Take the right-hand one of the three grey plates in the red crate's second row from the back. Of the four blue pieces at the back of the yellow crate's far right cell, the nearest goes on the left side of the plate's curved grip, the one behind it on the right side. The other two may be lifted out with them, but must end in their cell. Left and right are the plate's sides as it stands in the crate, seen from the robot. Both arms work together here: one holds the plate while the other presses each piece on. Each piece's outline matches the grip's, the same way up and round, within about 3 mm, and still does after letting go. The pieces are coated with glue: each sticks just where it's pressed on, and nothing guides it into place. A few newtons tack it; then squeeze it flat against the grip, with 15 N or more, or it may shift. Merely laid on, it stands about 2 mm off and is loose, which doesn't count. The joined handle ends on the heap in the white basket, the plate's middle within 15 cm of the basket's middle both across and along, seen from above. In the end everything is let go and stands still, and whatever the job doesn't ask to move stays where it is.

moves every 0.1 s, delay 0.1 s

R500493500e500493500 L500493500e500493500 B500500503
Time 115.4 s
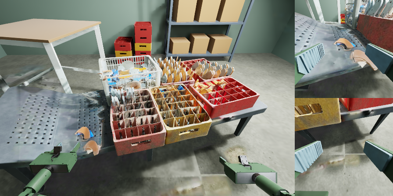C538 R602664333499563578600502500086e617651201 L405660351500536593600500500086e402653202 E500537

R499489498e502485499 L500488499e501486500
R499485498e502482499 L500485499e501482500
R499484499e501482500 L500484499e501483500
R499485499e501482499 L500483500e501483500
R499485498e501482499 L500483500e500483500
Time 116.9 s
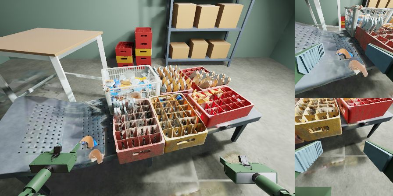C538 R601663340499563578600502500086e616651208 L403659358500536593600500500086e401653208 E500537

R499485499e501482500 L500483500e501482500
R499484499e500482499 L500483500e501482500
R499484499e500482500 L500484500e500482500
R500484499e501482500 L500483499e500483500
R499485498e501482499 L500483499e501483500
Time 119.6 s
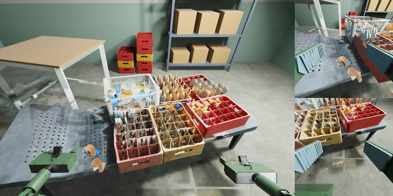C538 R599664337498563578600502501086e615652205 L402660355500536593600500500086e400655205 E500537

B514488506
B514488506
B514488505
B515487505
B515487505
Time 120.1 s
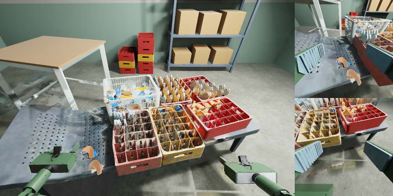C538 R598664340497563578600502502086e615651209 L400660356499536593600500501086e400654206 E500537

B515487506
B515487506
B515487506
B515487506
B515487505
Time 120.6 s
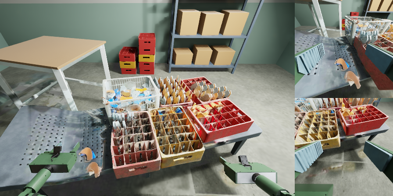C538 R597662339499563578600502500086e613649207 L400658357500536593600500500086e398652207 E500537

B514488505
B514488505
B514488506
B515487506
B515487506
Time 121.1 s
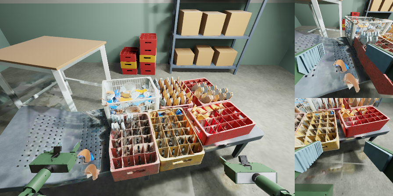C538 R600664337498563578600502500086e615651205 L402659355500536593600500500086e400654205 E500537

B515487506
B515487505
B515487505
B515487505
B515487506
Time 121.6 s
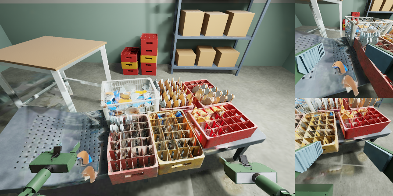C538 R601666339498563578600502501086e616653207 L403661357500536593600500500086e401656207 E500537

B515487506
B514487506
B514488506
B514488505
B515488505
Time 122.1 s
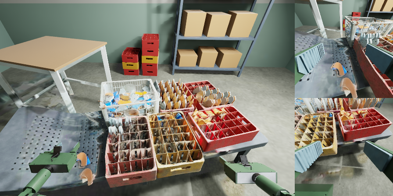C538 R598661339498563578600502501086e614649207 L401657356500536593600500500086e399651206 E500537

B515487505
B515487506
B515487506
B514487506
B514487506
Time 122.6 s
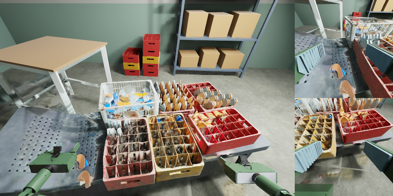C538 R593661334499563578600502500086e607648202 L396657354501536593600500499086e392651204 E500537

B514487505
B515487505
B515487505
B515487506
B515487506
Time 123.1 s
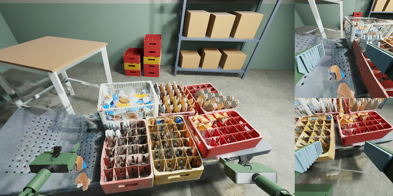C538 R601662340498563578600502501086e616649208 L403657357500536593600500500086e401652207 E500537

B515488506
B515488506
B514488505
B514487505
B514487506
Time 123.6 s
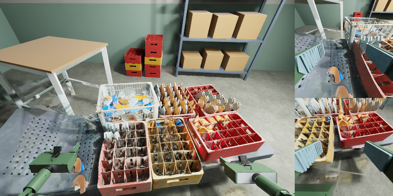C538 R597662338499563578600502500086e612650206 L400658356500536593600500500086e398652206 E500537

B515487506
B515487505
B515487505
B515487506
B514487506
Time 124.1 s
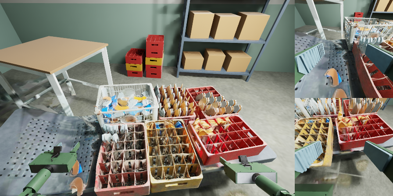C538 R597661338499563578600502500086e612649206 L400657357500536593600500500086e397651207 E500537

B514487506
B514487506
B515487505
B515487505
B515488505
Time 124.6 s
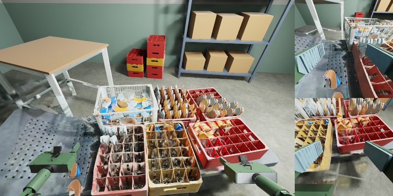C538 R595663336499563578600502500086e609650204 L398659356501536593600500499086e394653206 E500537

B515488505
B514488506
B514487506
B514487506
B515487505
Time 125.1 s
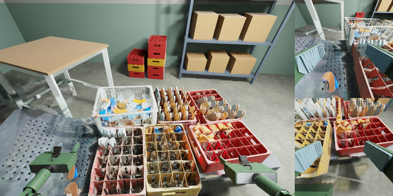C538 R597662334499563578600502500086e611649202 L400657354501536593600500499086e396652204 E500537

B515487505
B515487506
B515487506
B514487506
B514487506
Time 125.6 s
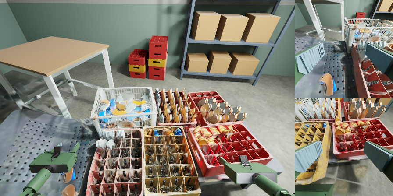C538 R599661338499563578600502500086e614649206 L402657356500536593600500500086e399652207 E500537

B514487505
B514487505
B515487505
B515487506
B515487506
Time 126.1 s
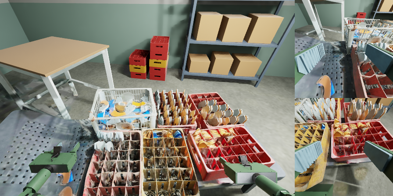C538 R597661338498563578600502501086e613648206 L399657355499536593600500501086e398651205 E500537

B515487506
B514488505
B514488505
B514488505
B511490504
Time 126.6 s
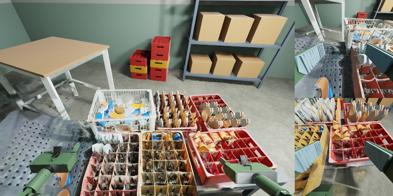C538 R598662342498563578600502501086e614650210 L401658359500536593600500500086e399652209 E500537

B507493503
B504496501
hold
hold
hold
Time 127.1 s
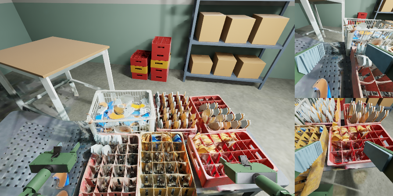C539 R597669338499563578600502500086e609657208 L399665357500536593600500500086e398659207 E500537

hold
R487503513495510505500 L512499497498500500492
R474506527490521511500 L524498495496500500492
R467503533490523513493 L528499494495501499488
R467500533491522513493 L527500494495501499490
R468501532491523513494 L526500494495500500488
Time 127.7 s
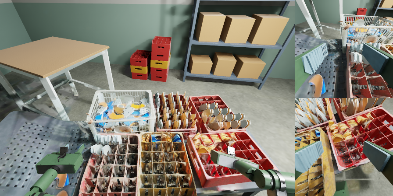C539 R588673348510574566594514470082e584662229 L409666354501542591600499499073e405660208 E500537

R469502531490523512495 L526500494495500500490
R469502532490522512494 L527499494496500499488
R468502532490522512495 L527499494496501500490
R468502531490522512495e479478557 L527502493494501500487
R468501531490522512495e491478557 L528504492494500500490
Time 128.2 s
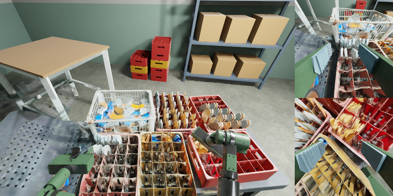C539 R573676362516587546570523433074e556655257 L422666351502549587600499499056e418660209 E500537

R471501532490522511494 L526504493495500500488e508500504
R470501532490522512495 L523503495496501499490e498502507
R468501532490522512494e498469551 L513505500
R469501532490522512495e507470550 L505507505499499500500
R478505531492518509495 L503511506
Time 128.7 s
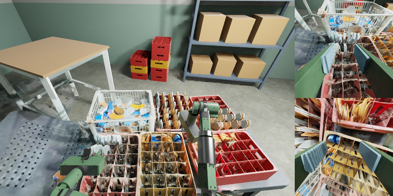C539 R553679380507598520524518404065e550639288 L435669348503557582600499497039e423660211 E500537

R484508531494515508500 L501514505e480504504
R489515527496509505500 L500515505e476505504
R494521523499503502500e518490521 L500514506
R498523521e521493517 L500513506
R502524520 L500513505
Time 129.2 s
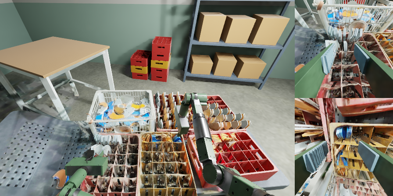C539 R546686393499599511504511401062e555629303 L435676351502557582600499498038e419661213 E500537

R501517514 L500509503
R501509509 L500505502
R500504505 L500502502e493501502
Le493501502
hold
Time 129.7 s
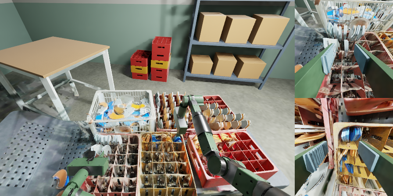C539 R546694399500599511504511401062e560626309 L435680353502557582600499498038e417661214 E500537

hold
hold
R503504491496500504500 L503514514499499499500
R506510483493499507500 L507528529498497498500
R506511482493499508500 L505526531499497498495
R504512481492499509500 L503521529500498499495
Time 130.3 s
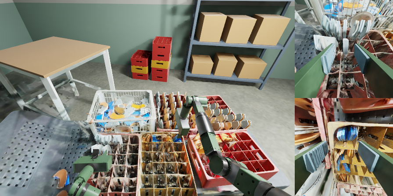C539 R548696396493600505504505400062e562626309 L437688360501558581600497501037e418662220 E500537

R504511482492499509500 L500518526e493504526
R505510483493499508500 L500515524e489503525
R504508486494500506500 L499511518500501501486
R503507490495500505500 L499507513500501500486
R502504497498500503500 L500503507500500500475
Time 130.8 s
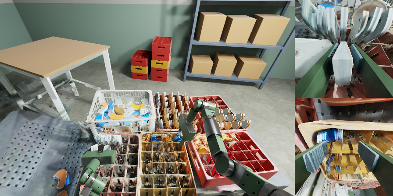C539 R550702387478597492506493400062e568628309 L437697372501559581600497502024e417664231 E500537

R502501503 L500501502500500500478
R501501503 L499500500500500500489
R501501502 L500499500500500500489
R501501501 L500499500500500500489
R500501501
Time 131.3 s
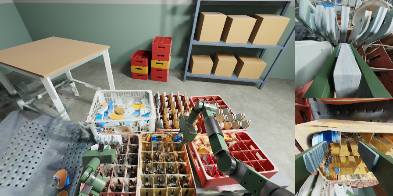C539 R550703386477597490506491401062e570628310 L437698373501559581600497501012e417664233 E500537

hold
hold
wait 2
R500501501
R501502502
R501502503
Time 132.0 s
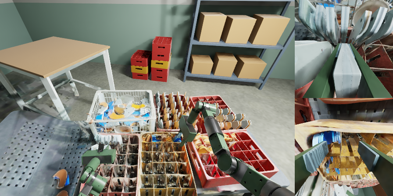C539 R550704387477597490506491401062e570627311 L437698373501559581600497501012e417664233 E500537

R501502503
R501502502
R500503501
R500503501
hold
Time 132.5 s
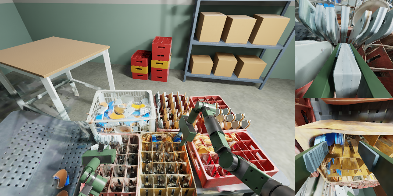C539 R550705388477597490506492401062e571626312 L437698373501559581600497501012e416664233 E500537

R500502500
R500504501
R500504501
R500500500
R500500500
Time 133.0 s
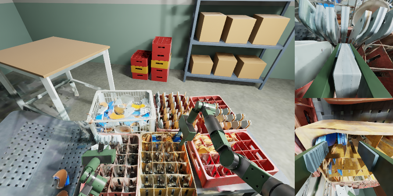C539 R550706390476597491506492400061e572625313 L437698373501559581600497501012e416664233 E500537

R500500499
hold
hold
R500500499
R500500498499500500500
R498500496
